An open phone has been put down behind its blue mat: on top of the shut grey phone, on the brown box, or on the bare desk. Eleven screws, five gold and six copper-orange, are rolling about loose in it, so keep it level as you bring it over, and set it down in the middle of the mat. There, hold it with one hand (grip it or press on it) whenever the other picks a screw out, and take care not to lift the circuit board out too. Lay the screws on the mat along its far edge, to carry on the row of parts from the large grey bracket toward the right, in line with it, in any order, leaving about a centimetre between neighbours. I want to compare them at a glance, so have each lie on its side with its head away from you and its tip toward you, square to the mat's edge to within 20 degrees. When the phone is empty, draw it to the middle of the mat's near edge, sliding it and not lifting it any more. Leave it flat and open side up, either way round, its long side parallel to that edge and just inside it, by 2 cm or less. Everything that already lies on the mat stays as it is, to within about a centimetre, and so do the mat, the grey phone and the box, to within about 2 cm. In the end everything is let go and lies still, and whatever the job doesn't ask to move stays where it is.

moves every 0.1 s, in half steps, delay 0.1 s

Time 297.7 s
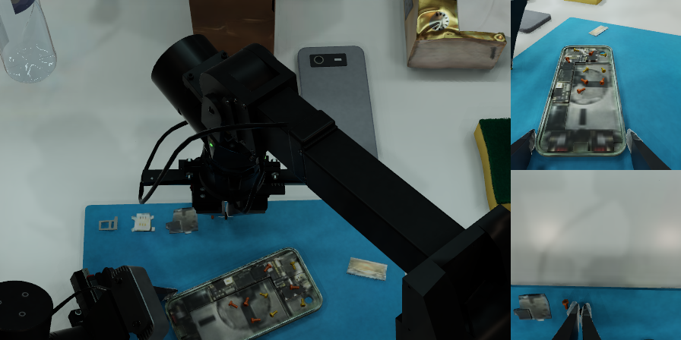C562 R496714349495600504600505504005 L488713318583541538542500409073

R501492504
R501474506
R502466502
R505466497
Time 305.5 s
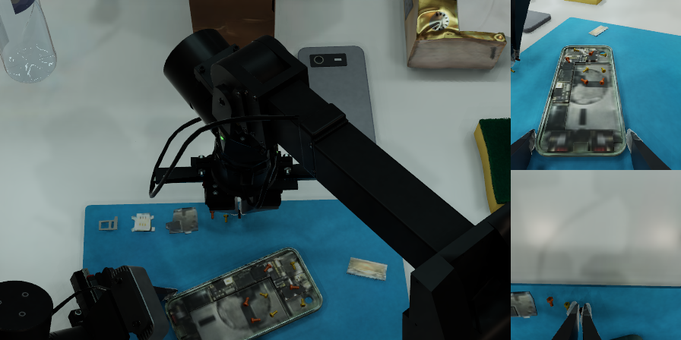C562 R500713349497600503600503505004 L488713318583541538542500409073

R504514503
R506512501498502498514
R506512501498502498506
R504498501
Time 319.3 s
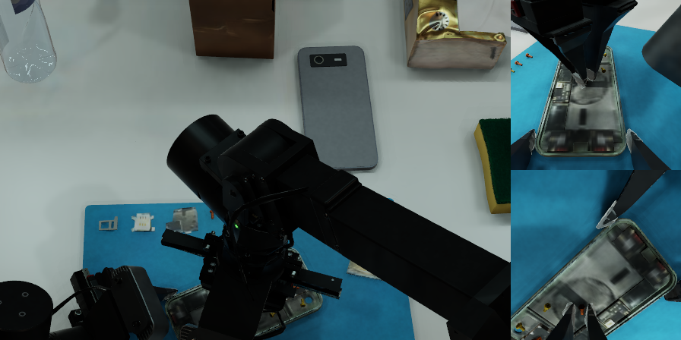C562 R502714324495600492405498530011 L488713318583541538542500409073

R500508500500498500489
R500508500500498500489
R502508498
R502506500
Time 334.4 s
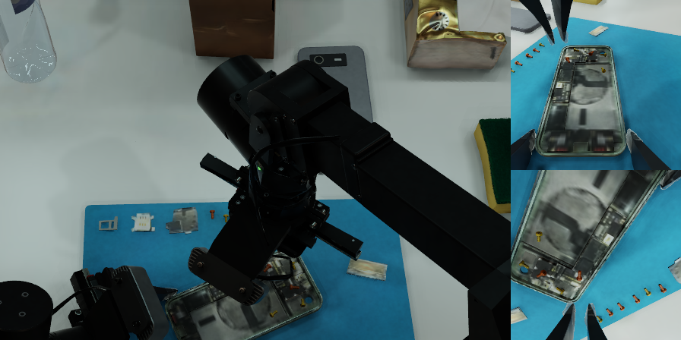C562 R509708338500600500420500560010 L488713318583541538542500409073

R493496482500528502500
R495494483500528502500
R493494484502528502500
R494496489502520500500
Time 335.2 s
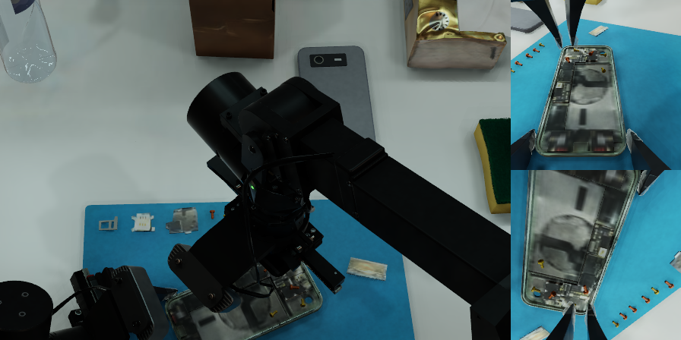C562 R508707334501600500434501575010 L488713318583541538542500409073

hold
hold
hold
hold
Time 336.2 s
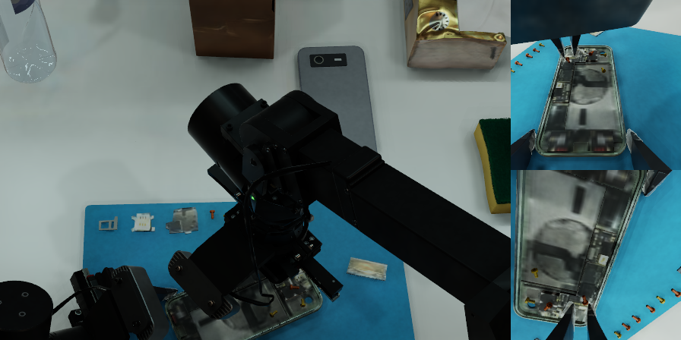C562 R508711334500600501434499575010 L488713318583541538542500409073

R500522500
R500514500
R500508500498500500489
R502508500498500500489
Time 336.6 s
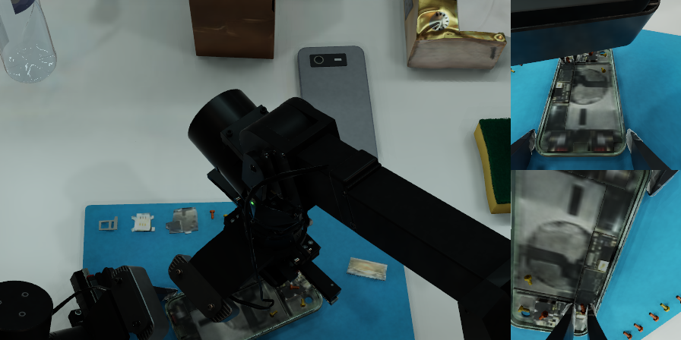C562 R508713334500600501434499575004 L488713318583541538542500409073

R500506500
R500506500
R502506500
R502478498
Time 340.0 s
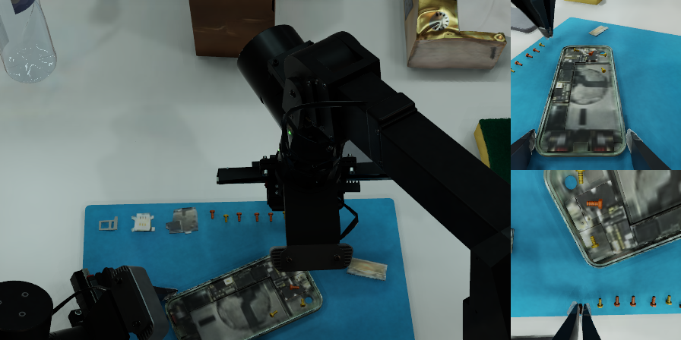C562 R516712349499600500400499496004 L488713318583541538542500409073

R500516500
R500512498
R500512498498498498514
R500510498498498500507
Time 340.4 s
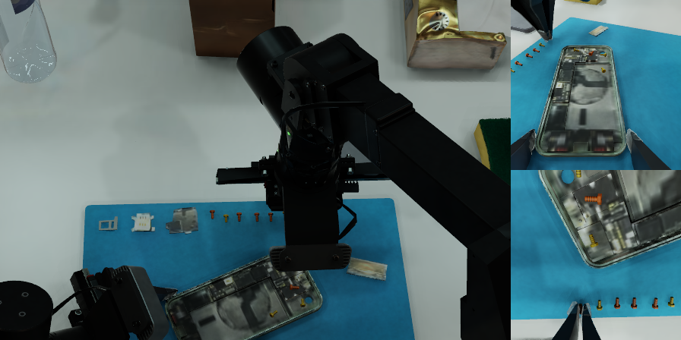C562 R516713349499600501400499496005 L488713318583541538542500409073

R502498498
R500482498
R497470483500490498500
R495464464500478498500
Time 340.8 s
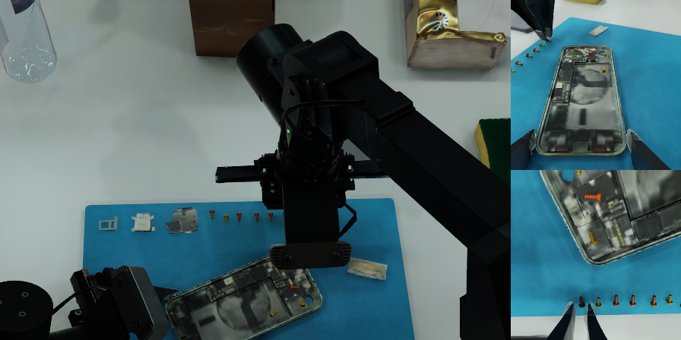C562 R515712349499600500400499494010 L488713318583541538542500409073

R493472454500470498500
R492484458500472500500
R494494466500478500500
R494496476502482500500
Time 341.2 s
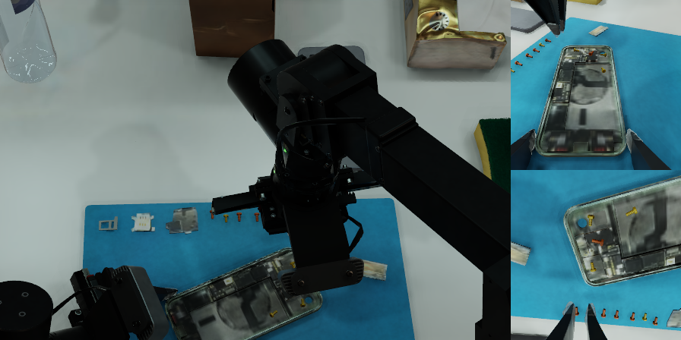C562 R515708341500600499402500478010 L488713318583541538542500409073

R494494487502488500500
R494496489502490500500
R496496487502490500500
R495496485502490500500
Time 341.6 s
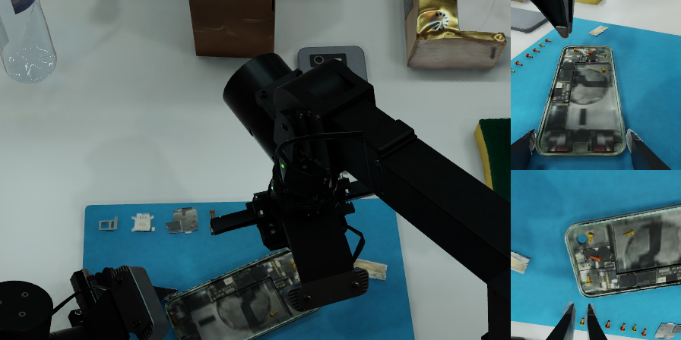C562 R514708337500600499404500471010 L488713318583541538542500409073

R495494485502490500500
R497496485502490500500
R496496489502490500500
R497496495502494500500
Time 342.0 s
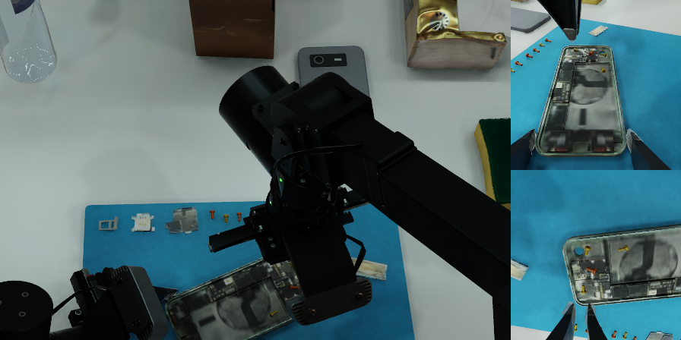C562 R513708335500600499406500466010 L488713318583541538542500409073

R498496500
hold
hold
hold
hold
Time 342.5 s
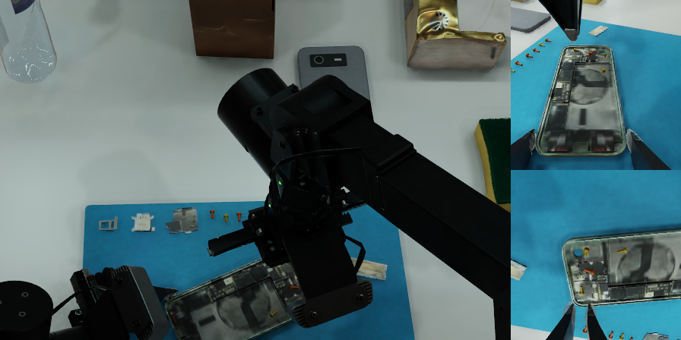C562 R513708335500600500406499465010 L488713318583541538542500409073

hold
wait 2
R502520500
R502538500
R502532502
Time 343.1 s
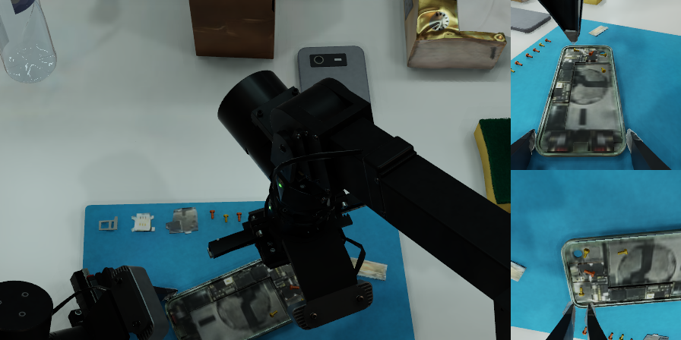C562 R513710335500600500406500465010 L488713318583541538542500409073

R499526504
R502526502
R502522500
R502514500
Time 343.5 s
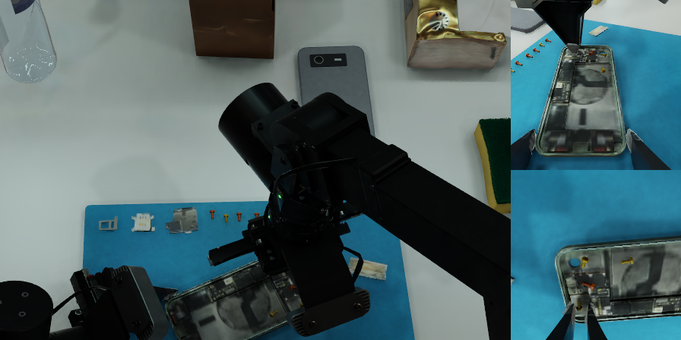C562 R513713335499600500406499465010 L488713318583541538542500409073

R502508500500500500489
R502508500498500498489
R502506500
R502504500
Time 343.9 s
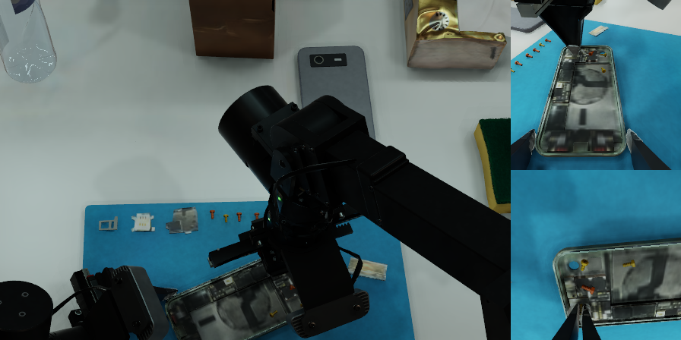C562 R513714335499600500406499465004 L488713318583541538542500409073

R502504500
R502476500
R502448498
R502452498
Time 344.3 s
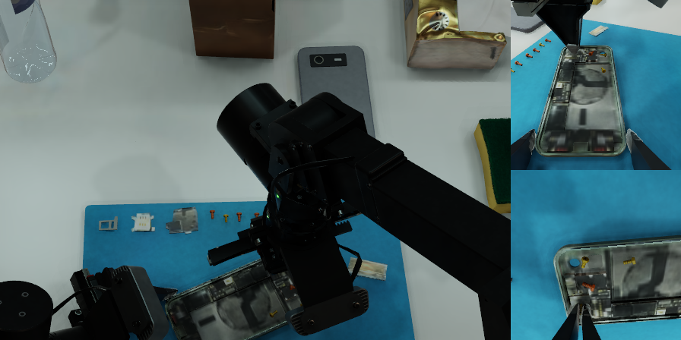C562 R513711336500600500406500465004 L488713318583541538542500409073

R501470496
R500486498
R498490500
R498490500
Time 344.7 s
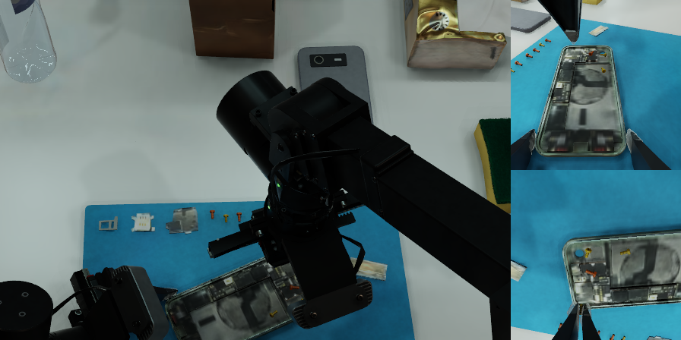C562 R513709335501600500406501465004 L488713318583541538542500409073

R498488500
R498490500
R498492500
hold
hold
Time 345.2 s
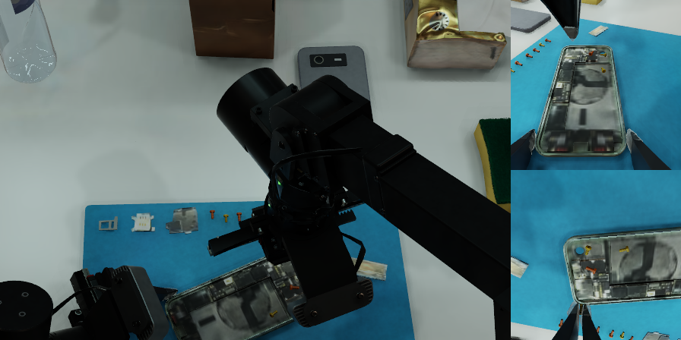C562 R513708335500600500406500465004 L488713318583541538542500409073

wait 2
R512502521500516502497
R524502542500530502497
R531510557500542500497
R534522554498544500497
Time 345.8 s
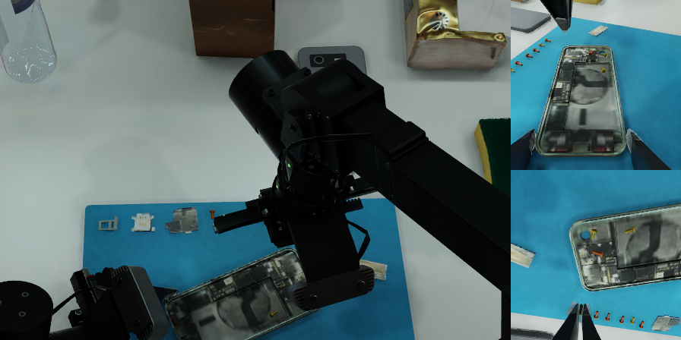C562 R516707342498600502402499478004 L488713318583541538542500409073

R520528541498534500497
R512532531498524500497
R504530521498512500497
R500526518
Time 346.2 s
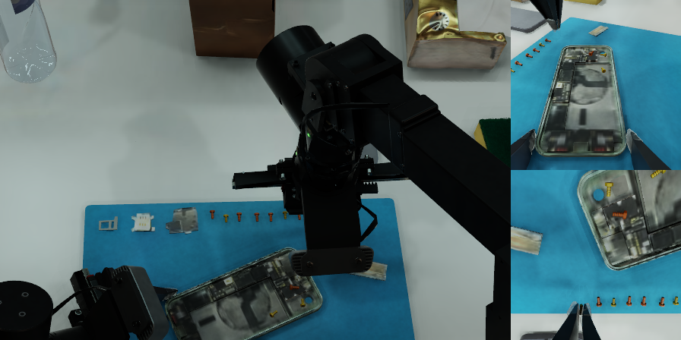C562 R520711348499600500400499494004 L488713318583541538542500409073

R500520512
R499520504
R500514502
R500512500
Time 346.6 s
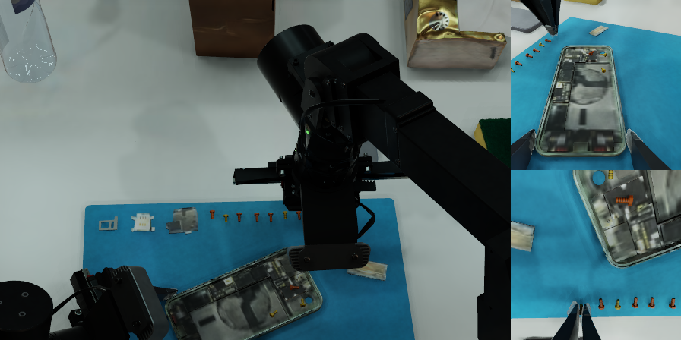C562 R520713350499600501400499495004 L488713318583541538542500409073

R500510500498500498514
R500510500498500500507
R502496500
R500484500
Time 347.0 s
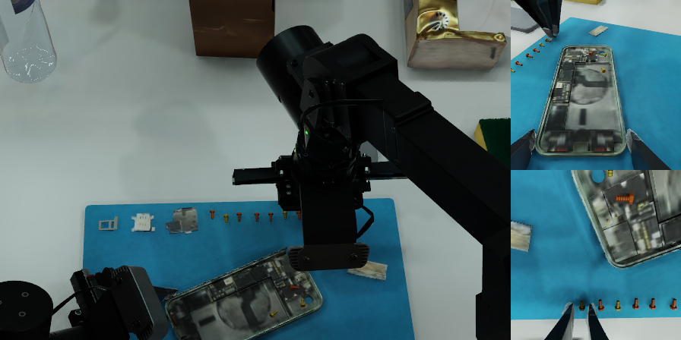C562 R519713350499600501400499495011 L488713318583541538542500409073

R496472481498510500500
R489468461498518502500
R477476440497528505500
R470488433496536507500
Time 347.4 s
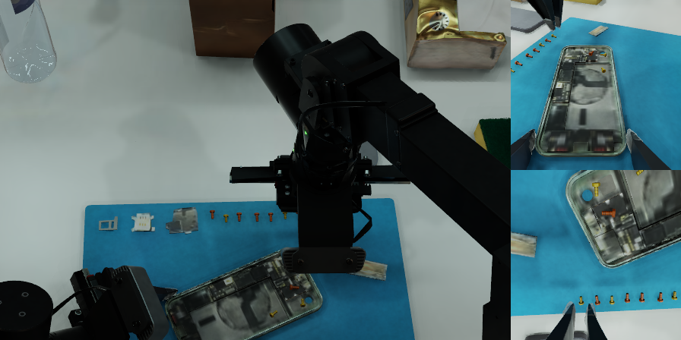C562 R518708344499600500400499504010 L488713318583541538542500409073

R469498431494542509500
R469500439496540509500
R477498461497528505500
R480498469497524505500
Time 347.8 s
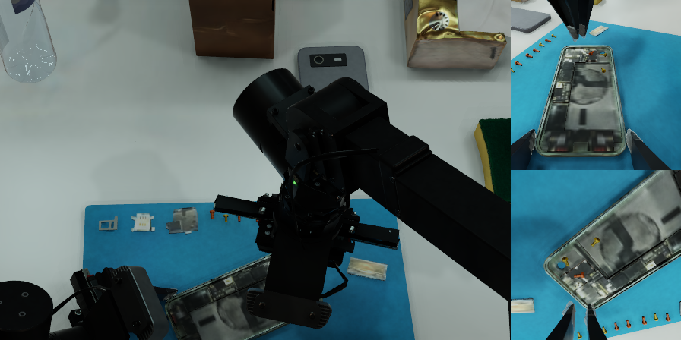C562 R513708332495600497403496525010 L488713318583541538542500409073

R484500468497522504500
R484500466497520505500
R483500472499518506500
R489500484499514504500
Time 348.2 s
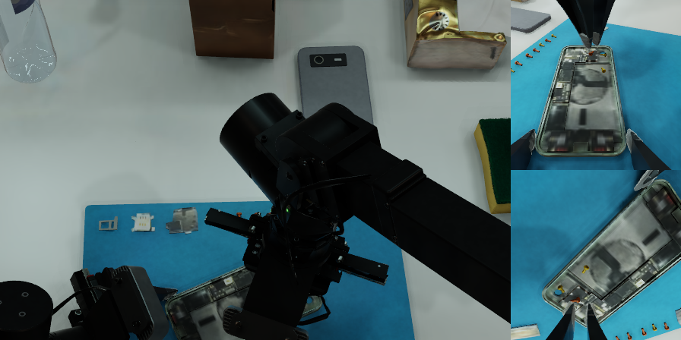C562 R511708326493600496407495536010 L488713318583541538542500409073

R490500488500510502500
R490500488500508502500
R491500484498510502500
R491498484497510504500
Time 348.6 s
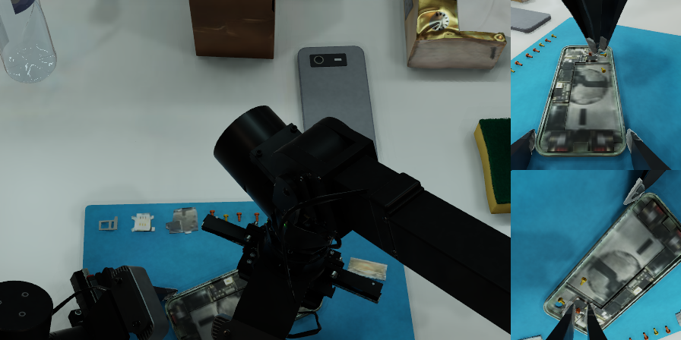C562 R510708324493600497409495541010 L488713318583541538542500409073

R491500484497510504500
R492500488499508504500
R493500495496552501500
R496500499490596498500
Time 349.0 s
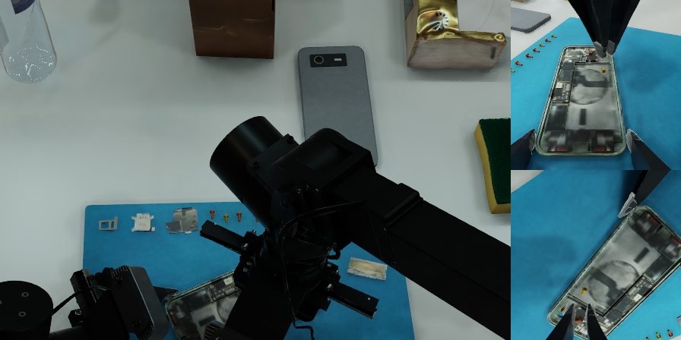C562 R509708322491600496415495552010 L488713318583541538542500409073

R496500499492578498500
R496500499496538499500
R496500499498512500500
hold
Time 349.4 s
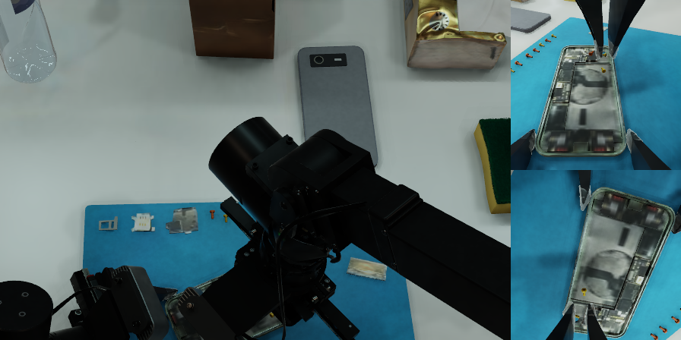C562 R509707322491600496436497577010 L488713318583541538542500409073

hold
hold
hold
R498522498
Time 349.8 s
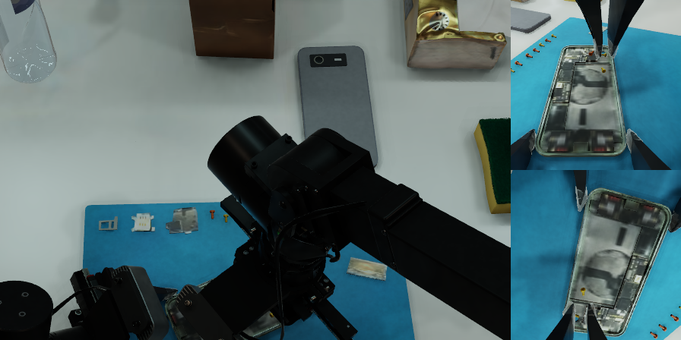C562 R508707322491600496437497578010 L488713318583541538542500409073

R496540497
R496534497
R496524501
R497520504
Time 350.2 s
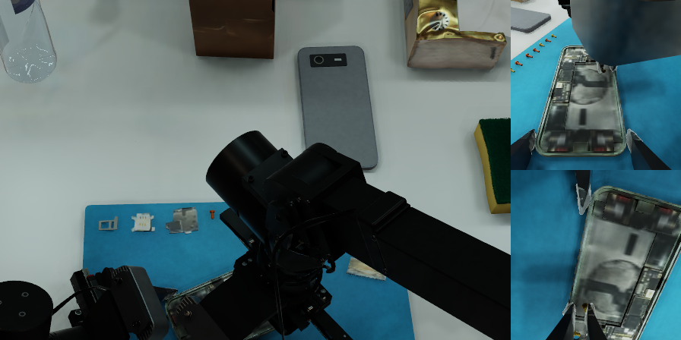C562 R508712321492600496437498578010 L488713318583541538542500409073

R498518502
R500510500
R500506502502500502489
R500506502502500502489
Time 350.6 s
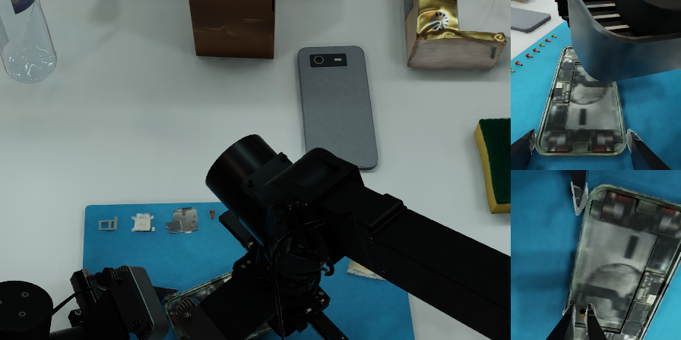C562 R508714321492600496437498578003 L488713318583541538542500409073

R497506504
R497506504
R497506504
R497478504
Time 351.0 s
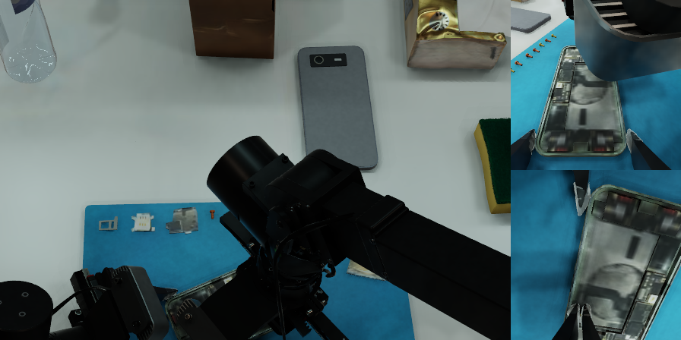C562 R508714321491600496437497578004 L488713318583541538542500409073

R500448502
R500454500
R503472496
R505492495
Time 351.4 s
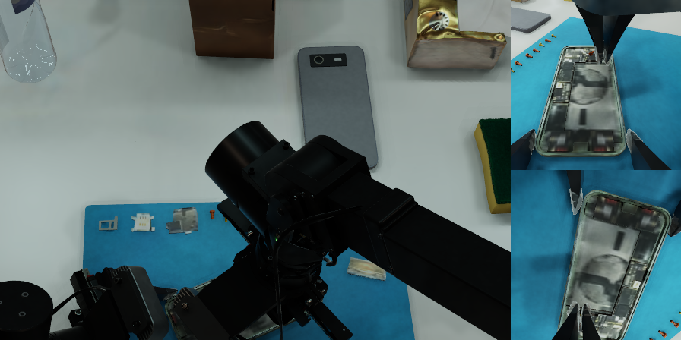C562 R508709322490599497437496578004 L488713318583541538542500409073

R503494496
R503494496
R502494498
R500494500
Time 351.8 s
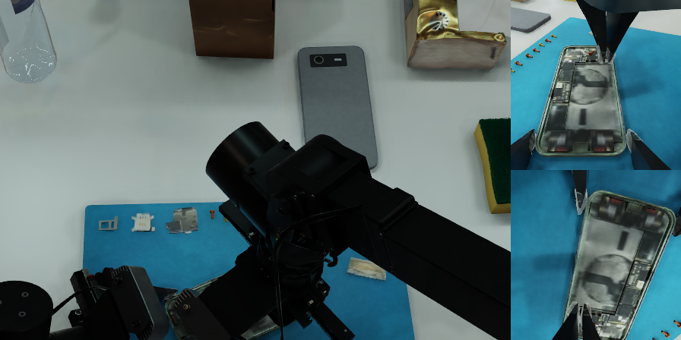C562 R508709321491600496437497578004 L488713318583541538542500409073

R500496500
hold
hold
hold
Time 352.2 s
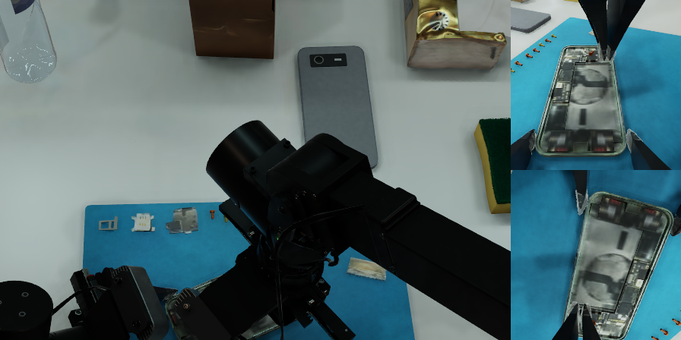C562 R508708321491600496437497578004 L488713318583541538542500409073

hold
R500500500494548499497
R500500500488594498497
R500500500487626495497
R500500500485634495497
R500500500485636495497
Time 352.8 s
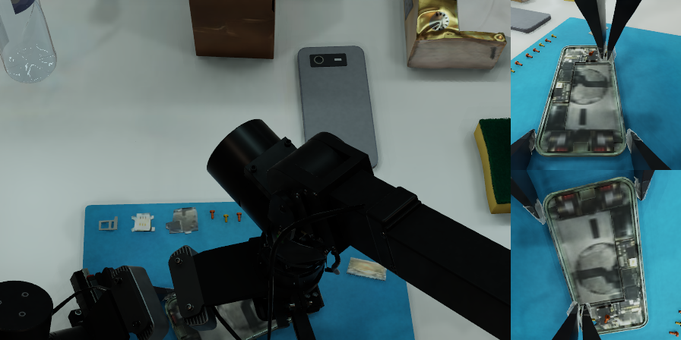C562 R508708321491599496497504600004 L488713318583541538542500409073

R500502502485636495497
R500502502485636495497
R500504502485636495497
R515504525491604494497
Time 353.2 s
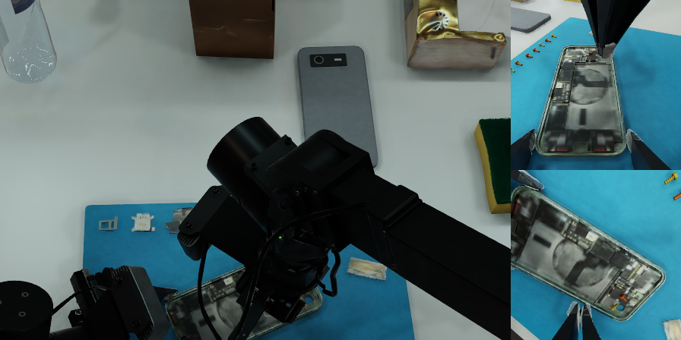C562 R508707321491599495571510570004 L488713318583541538542500409073

R531504551496570491497
R542504567500552490497
R548506569500546488497
R530506543500530492497
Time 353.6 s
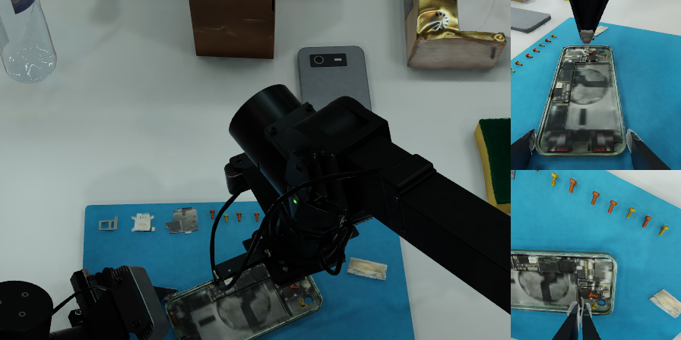C562 R514707332493600497593508537004 L488713318583541538542500409073

R530506543502528492497
R535506552502534490497
R530506545502526490497
R532512545502528490497
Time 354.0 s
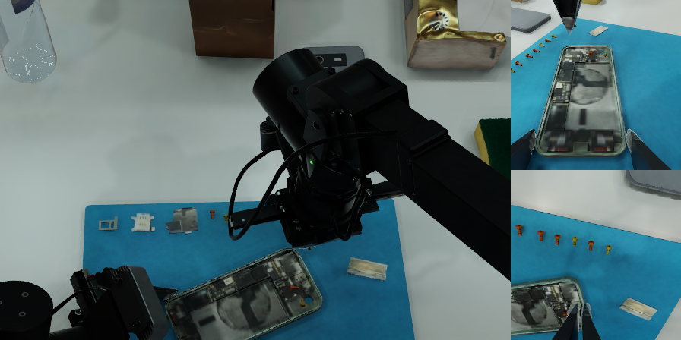C562 R519707341496600499598504520004 L488713318583541538542500409073

R529516549502532492497
R525524550502526492497
R523530539502516492497
R509530524501506496497
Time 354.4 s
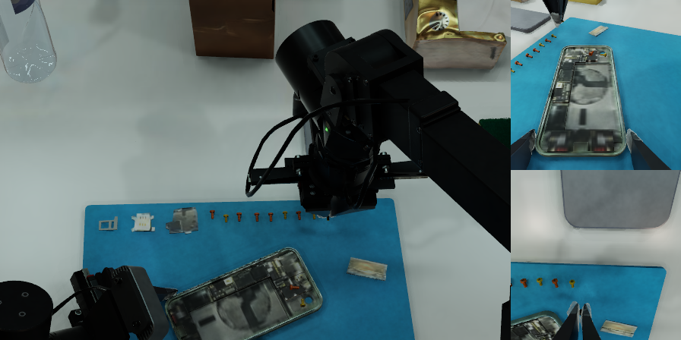C562 R523710348499600499600501505004 L488713318583541538542500409073

R504524521
R501518516
R500518510
R501514506
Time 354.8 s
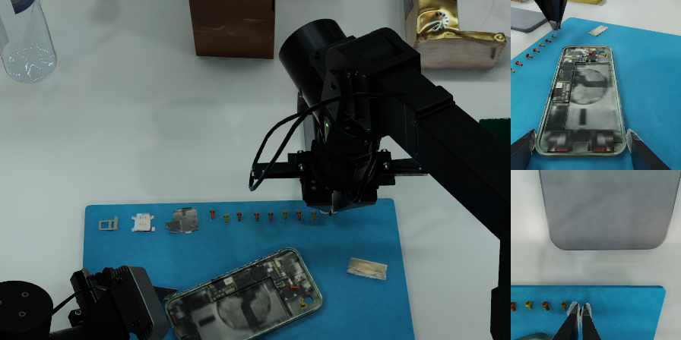C562 R523713350498600499600502504004 L488713318583541538542500409073

R501512504
R502508502501498496514
R502508500501498496507
R502496500
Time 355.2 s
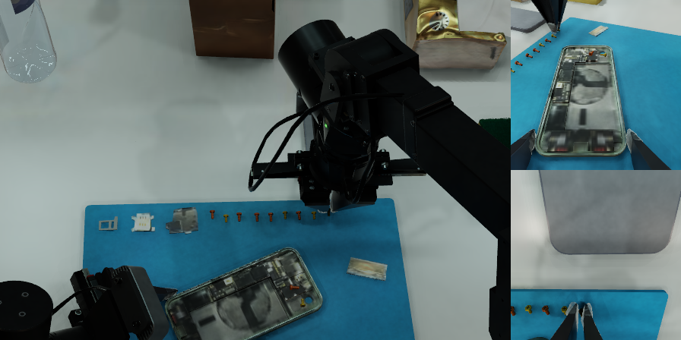C562 R523714351499600499600501504011 L488713318583541538542500409073

R502480500
R496470489500490498500
R492464478500480498500
R485470464500468498500
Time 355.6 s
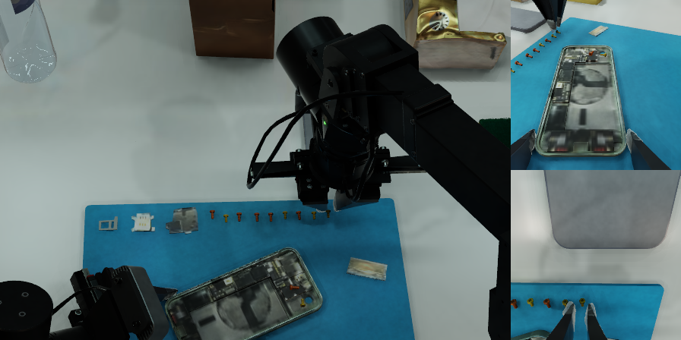C562 R522710349499600499600501509010 L488713318583541538542500409073

R482480458500462498500
R482492456500458498500
R480494459502458498500
R479494463504458501500
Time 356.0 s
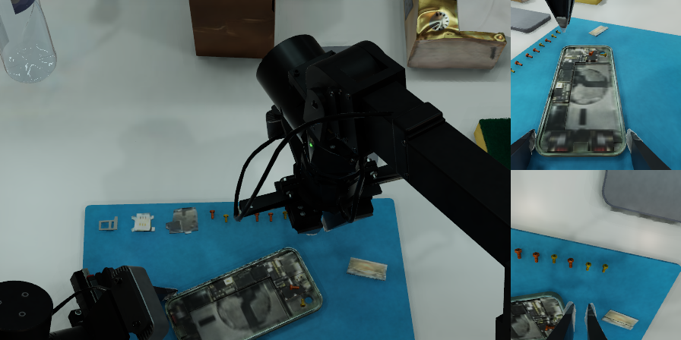C562 R519708340500600498595500532010 L488713318583541538542500409073

R479494463504458501500
R486494477504472501500
R487496481504474501500
R489496482502476500500
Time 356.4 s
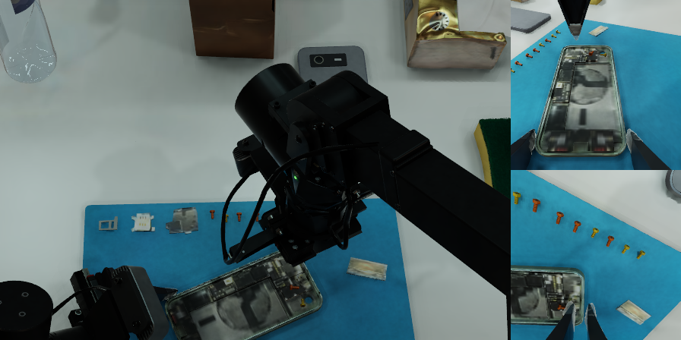C562 R516708335500600499586501550010 L488713318583541538542500409073

R488496477502476500500
R491494484502482500500
R492496488502484500500
R492496488502486500500
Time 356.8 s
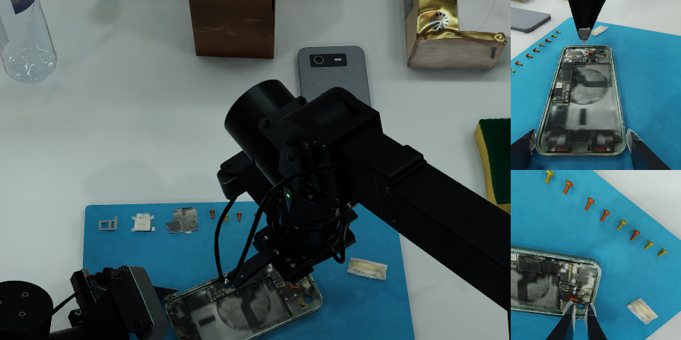C562 R515708331500600499580501560010 L488713318583541538542500409073

R491496486502484500500
R491496486502484500500
R492496488502484500500
R495496493502490500500
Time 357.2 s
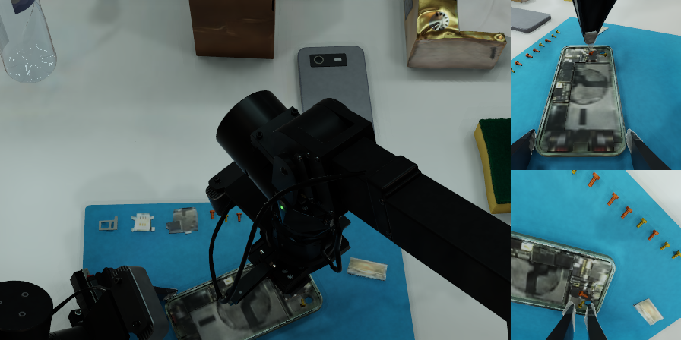C562 R513708328500600498574501567010 L488713318583541538542500409073

R496496497504446501500
R498496500504402499500
R498496502504372499500
R498496502502364498500
